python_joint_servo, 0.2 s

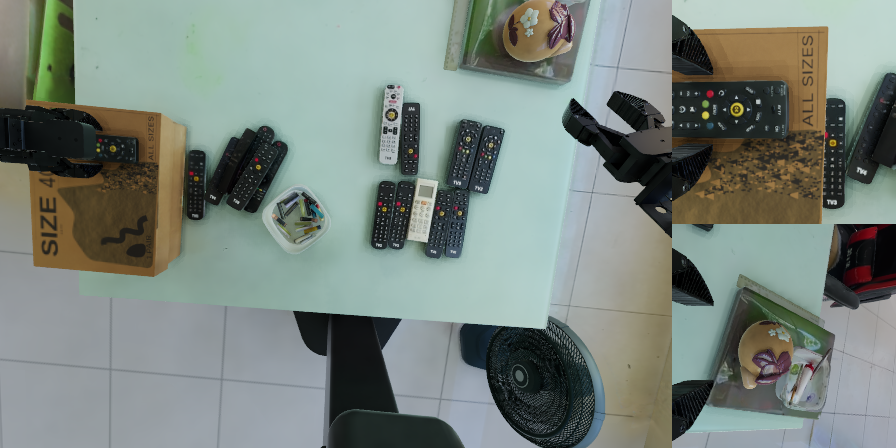R joints -49 -78 72 -114 -87 21 -23, 501 -304 233, 68 18 -71, 26 -97 0, 65. L joints 64 104 24 -78 13 -5 -47, 349 581 157, 0 0 -100, -100 -2 0, 64. Camera 330 112 788, -13 -2 -99, 10 -100 0
right.servo_j([-0.855, -1.360, 1.249, -1.990, -1.526, 0.367, -0.403])
right.gripper.move(0.065)
left.servo_j([1.111, 1.809, 0.417, -1.354, 0.225, -0.094, -0.819])
left.gripper.move(0.064)

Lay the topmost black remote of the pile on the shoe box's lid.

right.gripper.move(0.066)
left.servo_j([0.999, 1.736, 0.415, -1.419, 0.153, -0.068, -0.913])
left.gripper.move(0.063)
